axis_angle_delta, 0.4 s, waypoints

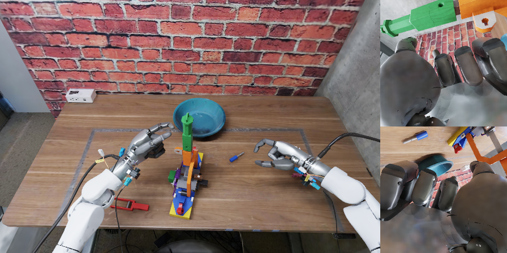R 517 -224 186, 8 86 -50, -100 8 -4, 34, tips -21 -135 248, -19 -178 249, -3 -137 150, 18 -140 143, 34 -151 127. L 526 83 308, 4 -93 37, 91 -12 -40, 37, tips -48 142 238, -46 188 238, -19 146 142, 0 150 131, 19 159 122. Camera 41 8 890, 66 1 -75, 2 -100 0

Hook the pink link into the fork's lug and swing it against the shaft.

right position: 1.8 -12.5 -5.8; rotation: -0.99 0.03 0.13 25.3; gripper: 3.3; middle: 0.0 0.0 0.0
left position: 0.0 0.0 0.0; rotation: 0.71 -0.37 -0.60 0.1; gripper: 4.0; thumb: 0.0 0.0 0.0; index: 0.0 0.0 0.0
